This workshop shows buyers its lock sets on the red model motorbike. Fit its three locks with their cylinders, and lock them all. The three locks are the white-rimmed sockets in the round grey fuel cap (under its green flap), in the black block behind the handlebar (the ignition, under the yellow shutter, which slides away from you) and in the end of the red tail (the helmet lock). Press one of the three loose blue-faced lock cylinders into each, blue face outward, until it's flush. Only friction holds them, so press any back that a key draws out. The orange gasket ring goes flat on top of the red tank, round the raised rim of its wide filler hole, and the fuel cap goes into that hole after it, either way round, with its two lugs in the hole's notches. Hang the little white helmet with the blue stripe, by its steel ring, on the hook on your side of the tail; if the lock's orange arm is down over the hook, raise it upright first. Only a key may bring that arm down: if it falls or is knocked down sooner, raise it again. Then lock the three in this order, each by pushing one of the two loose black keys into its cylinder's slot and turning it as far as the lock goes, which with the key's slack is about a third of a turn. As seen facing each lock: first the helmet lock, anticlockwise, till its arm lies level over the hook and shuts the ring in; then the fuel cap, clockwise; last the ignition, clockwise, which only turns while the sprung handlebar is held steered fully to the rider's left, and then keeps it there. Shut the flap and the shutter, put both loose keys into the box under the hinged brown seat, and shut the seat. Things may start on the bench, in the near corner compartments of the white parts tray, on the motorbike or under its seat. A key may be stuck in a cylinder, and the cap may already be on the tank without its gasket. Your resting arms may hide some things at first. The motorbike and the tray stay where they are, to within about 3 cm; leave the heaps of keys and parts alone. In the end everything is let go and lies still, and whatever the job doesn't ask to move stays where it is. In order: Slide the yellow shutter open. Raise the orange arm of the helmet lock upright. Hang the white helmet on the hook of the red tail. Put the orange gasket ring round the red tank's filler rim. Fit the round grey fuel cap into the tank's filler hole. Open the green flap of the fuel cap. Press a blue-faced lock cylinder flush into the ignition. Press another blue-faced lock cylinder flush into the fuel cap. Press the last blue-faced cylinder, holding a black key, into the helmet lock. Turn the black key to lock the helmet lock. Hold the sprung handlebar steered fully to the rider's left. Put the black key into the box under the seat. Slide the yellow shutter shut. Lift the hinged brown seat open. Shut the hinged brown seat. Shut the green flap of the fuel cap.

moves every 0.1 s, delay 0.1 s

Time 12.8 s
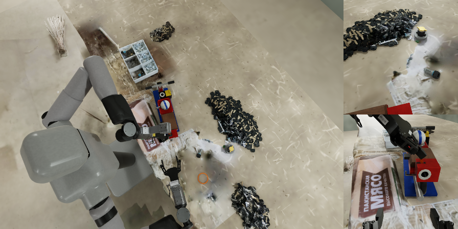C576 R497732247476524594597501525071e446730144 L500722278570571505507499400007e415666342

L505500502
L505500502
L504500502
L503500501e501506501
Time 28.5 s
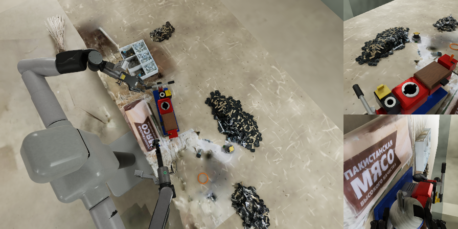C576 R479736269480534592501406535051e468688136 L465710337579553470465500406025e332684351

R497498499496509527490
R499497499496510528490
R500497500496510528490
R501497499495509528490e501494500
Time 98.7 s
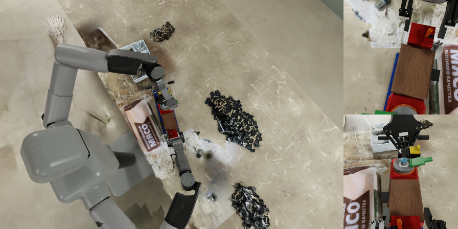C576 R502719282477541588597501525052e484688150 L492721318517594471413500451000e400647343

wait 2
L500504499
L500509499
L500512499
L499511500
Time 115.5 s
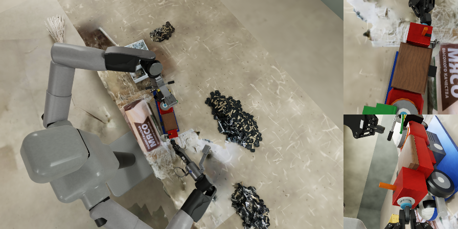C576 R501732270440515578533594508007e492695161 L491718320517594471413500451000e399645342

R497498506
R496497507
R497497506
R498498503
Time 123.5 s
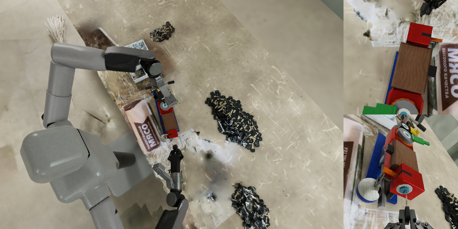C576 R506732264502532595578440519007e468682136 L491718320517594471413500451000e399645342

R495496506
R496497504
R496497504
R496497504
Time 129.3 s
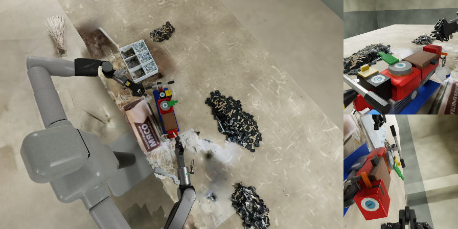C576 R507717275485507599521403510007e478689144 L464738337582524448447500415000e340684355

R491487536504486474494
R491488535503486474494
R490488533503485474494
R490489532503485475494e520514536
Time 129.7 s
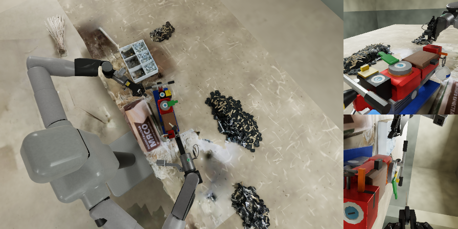C576 R503715290466515593476403507007e490695158 L464738337582524448447500415000e340684355

R490489530502486475494e518512537
R490490529502486476494
R489491527502484475494
R489489526502484475494
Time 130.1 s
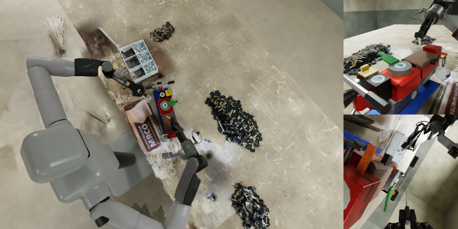C576 R499714299456528585445416499007e496698171 L464738337582524448447500415000e340684355

R489490524501484476494
R489490522501483476494
R490492521500483476494e510469536
R490493520499483476494e507462534
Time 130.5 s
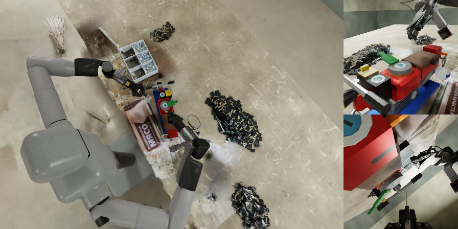C576 R496713307450545574421441483007e501694186 L464738337582524448447500415000e340684355

R492493518498482475494
R491493517498482476494
R492495516497482476494
R493496515497481476494
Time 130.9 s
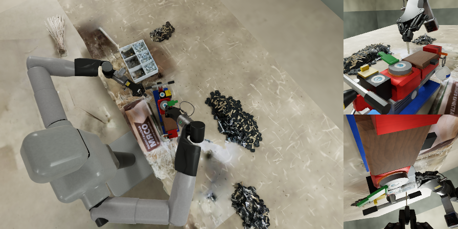C576 R493713313452565559412469464007e503680200 L464738337582524448447500415000e340684355

R494496515496481477494
R495497514495482477494e484458536
R495500512495485480494e484463529
R497503508496488483494
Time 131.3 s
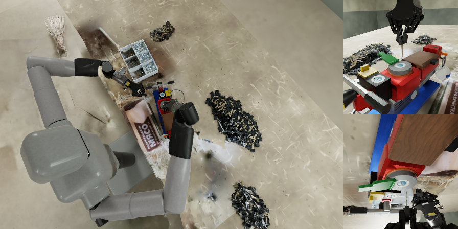C576 R491714318463582543419493442007e499667213 L464738337582524448447500415000e340684355

R498508505498493491494
R498512503499497497494e496493505
R499509501e497494502
R500503499
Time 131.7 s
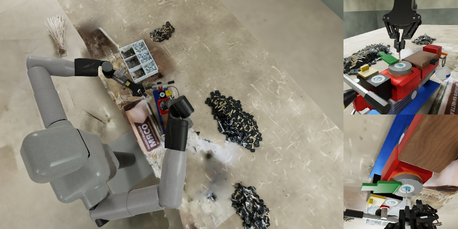C576 R491718320469587537423500436007e496661218 L464738337582524448447500415000e340684355

R498498500
R498499501
R498499501
R498499501
R498499501
R498499501
R498499500
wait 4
R499499501500501501494
R498500502501503501494
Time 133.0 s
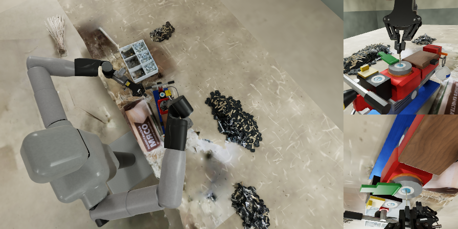C576 R490718320469588537423500436007e496660218 L464738337582524448447500415000e340684355

R499501502
R499502500
R500504500
R500505500e498494501
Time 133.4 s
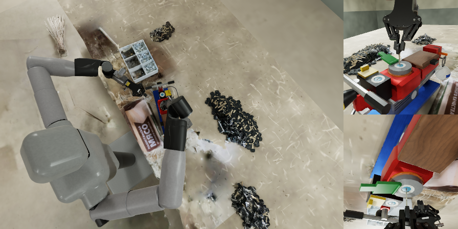C576 R490718321470587538422501437007e496660218 L464738337582524448447500415000e340684355

R500505499e497493501
R502505499
R500504500
hold
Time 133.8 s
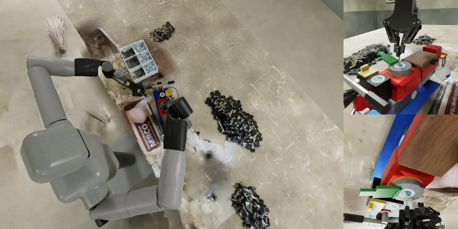C576 R490720321470587539422500438007e496659217 L464738337582524448447500415000e340684355

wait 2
R499506500
R499511500
R499515500
R500519500
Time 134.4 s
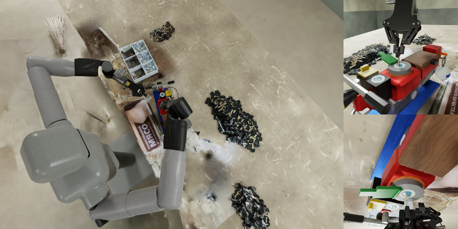C576 R490721321470587539422501438007e496660217 L464738337582524448447500415000e340684355

R499513499499506501494
R500503500500512501494
R499499499500516501494
R499499499500518500494e503501488
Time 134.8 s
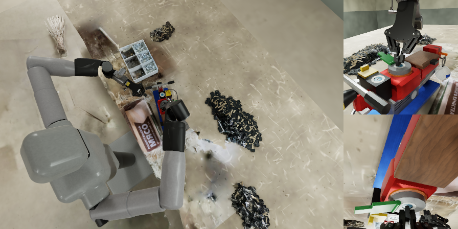C576 R490725321474587542415500448007e497662216 L464738337582524448447500415000e340684355

R499499499500518500494
R499498499500517500494
R499498499501517501494
R499499499501518501494e503506494
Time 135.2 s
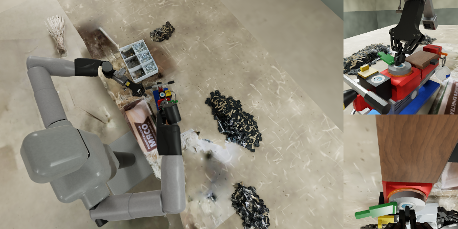C576 R491725321487587547404500473007e499664212 L464738337582524448447500415000e340684355

R499500499500518501494e500498497
R500499499500518500494
R499498500500517500494
R499498500500517499494e492478502
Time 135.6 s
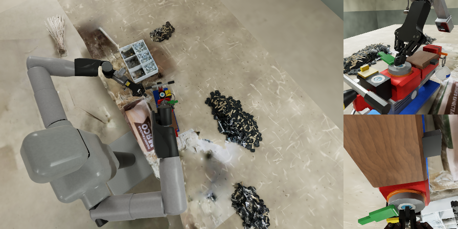C576 R491726321499587549400498501007e499665211 L464738337582524448447500415000e340684355

R499498500500518499494e490473504
R500498499500517499494
R500498499500517499494
R499498500499518499494
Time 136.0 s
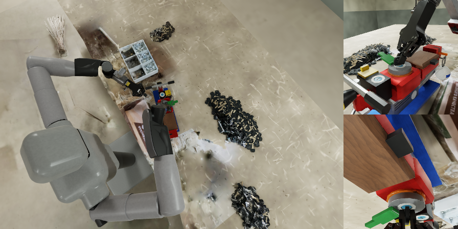C576 R491726321512587548404498529007e496658212 L464738337582524448447500415000e340684355

R499498500499518499494
R499498501500517500494
R498498501500517500494
R499498501500517500494
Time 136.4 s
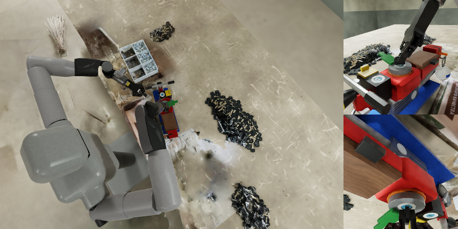C576 R491726321524587542416498554007e493653217 L464738337582524448447500415000e340684355

R498498501500517500494
R498499501500518500494
R498499502500518499494
R499498502500518500494
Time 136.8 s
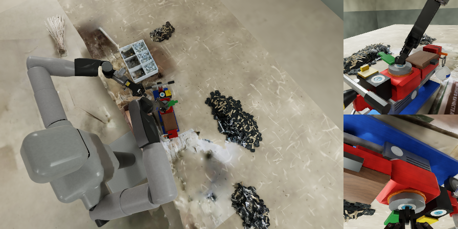C576 R491726320536588532436498577007e489650224 L464738337582524448447500415000e340684355

R499498502501517500494e481484517
R499498502501517500494e478482518
R500497502500518499494
R500497502500518499494
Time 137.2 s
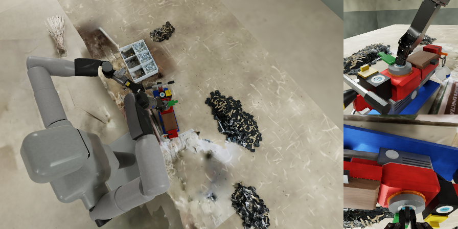C576 R491726320542588523457497590007e483647230 L464738337582524448447500415000e340684355

R499498502500515499494
R499499502500512500494e482491514
R499500502500503500494e485488505
R501498502500496499494
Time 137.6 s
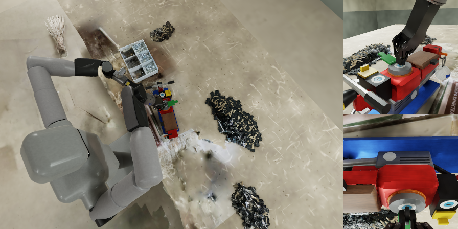C576 R491726320546588514475498597007e478645236 L464738337582524448447500415000e340684355

R500498502501493500494
R500498502501493500494
R500498502501493500494e497491494
R499498502501493500494e495490494
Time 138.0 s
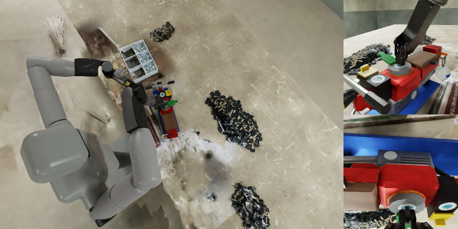C576 R491726321545588517467498594007e477643234 L464738337582524448447500415000e340684355

R500493501501496500494
R500489501
R500486501
R500486502
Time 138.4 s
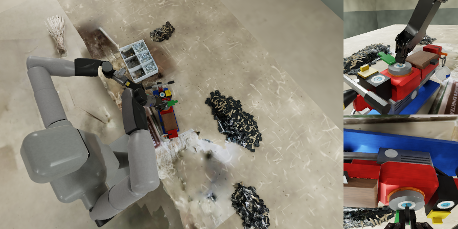C576 R491723320544588520463498593007e476640232 L464738337582524448447500415000e340684355

R500485502
R500484502e491490497
R500482501e489488497
R501480501
